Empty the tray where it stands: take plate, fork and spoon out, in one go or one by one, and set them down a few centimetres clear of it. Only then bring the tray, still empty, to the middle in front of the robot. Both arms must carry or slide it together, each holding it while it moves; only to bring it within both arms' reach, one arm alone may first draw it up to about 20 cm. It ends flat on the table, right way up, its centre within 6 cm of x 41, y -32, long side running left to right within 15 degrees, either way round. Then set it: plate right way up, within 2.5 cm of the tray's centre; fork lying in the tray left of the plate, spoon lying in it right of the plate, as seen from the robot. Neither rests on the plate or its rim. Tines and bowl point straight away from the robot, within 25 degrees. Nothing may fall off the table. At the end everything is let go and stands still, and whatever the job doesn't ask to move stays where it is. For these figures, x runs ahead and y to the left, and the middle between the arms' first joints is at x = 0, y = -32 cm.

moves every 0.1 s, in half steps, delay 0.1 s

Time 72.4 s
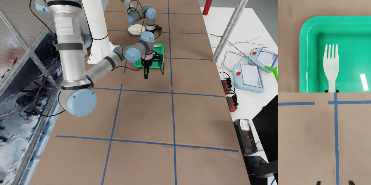C554 R510709435500600499491500400047 L519737555500600500491500400013

L500522504
L500520502
L500518502
L500516502
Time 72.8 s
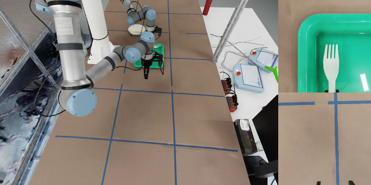C554 R510709435500600499491500400047 L519739555500600500491500400013

L500514502
L500514502
L500512502
L500512502
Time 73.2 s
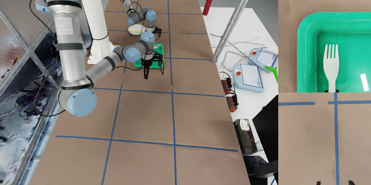C554 R510709435500600499491500400047 L519741555500600500491500400013

L500510502
L500510502
L500510502
L500510502
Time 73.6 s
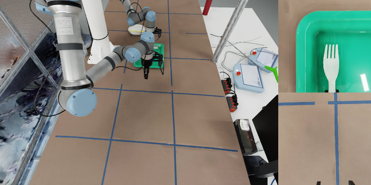C554 R510709435500600499491500400047 L519742555500600500491500400013

L500510502
L500510502
L500510502
L502510500
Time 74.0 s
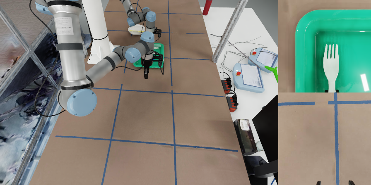C554 R510709435500600499491500400047 L519743555500600500491500400013

L502508500
L502506500
L500504500
hold
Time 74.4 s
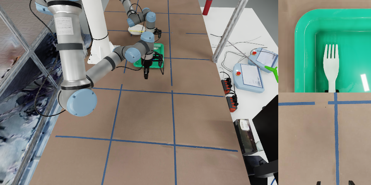C554 R510709435500600499491500400047 L519744555500600500491500400013

hold
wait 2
L500500500500500500514
L500498500500500500510
L500486500500500500510
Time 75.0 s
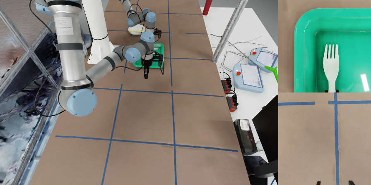C554 R510709435500600499491500400047 L519744555500600500491500400013

L500474500500500500510
L500462500500500500510
L502454502
L502450502
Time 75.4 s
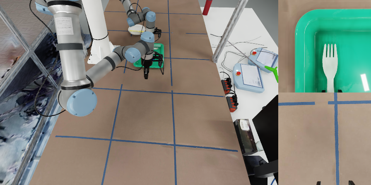C554 R510709435500600499491500400047 L519741555500600500491500400023

L502450504
L502458504
L502458504
L502458502
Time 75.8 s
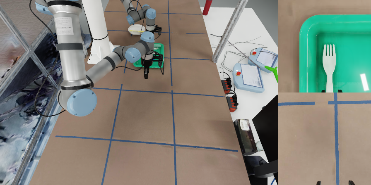C554 R510709435500600499491500400047 L519736555500600500491500400023

L502454502
L502452502
L502448502
L502448502
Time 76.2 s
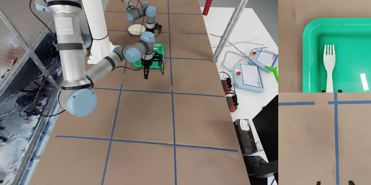C554 R510709435500600499491500400047 L519732555500600500491500400023

L502456500
L502468500
L502480500
L502488500
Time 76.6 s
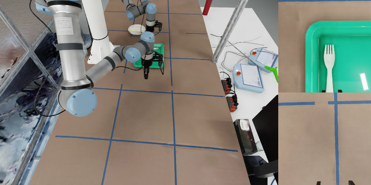C554 R510709435500600499491500400047 L519727555500600501491501400023

L502492500
L502494500
L502496500
hold
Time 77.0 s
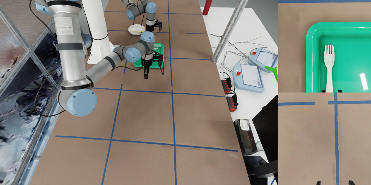C554 R510709435500600499491500400047 L519725555500600500491500400023

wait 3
L495508511
L483522538
L462542583500504500500
L436560635
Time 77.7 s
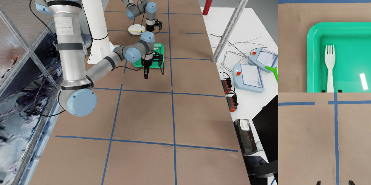C554 R510709435500600499491500400047 L519726558500600500491500400023

L410568683500508500500
L389566724500510500500
L408548683500508500500
L398532698500510500500
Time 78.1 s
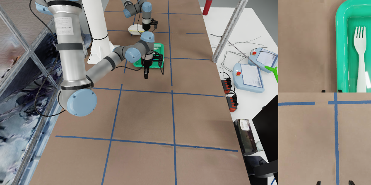C554 R510709435500600499491500400047 L508734579500600500488500401023

L393514707500510500500
L385496722500510500500
L383476722500510500500
L392462703500510500500
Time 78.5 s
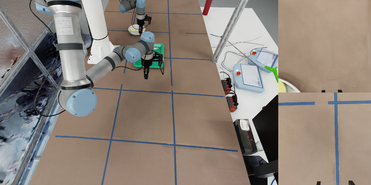C554 R510709435500600499491500400047 L497736601500600500484500401023

L408454671500508500500
L433458625500506500500
L456470580
L473482546
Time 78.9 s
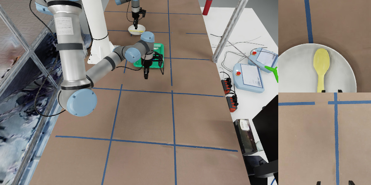C554 R510709435500600499491500400047 L485731623500600500481500402023

L487490524
L492496513
L495498507
L497500504
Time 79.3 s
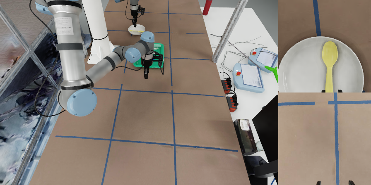C554 R510709435500600499491500400047 L484730626500600500480500402023

hold
hold
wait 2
L502512498500500500507
L502522498500502500507
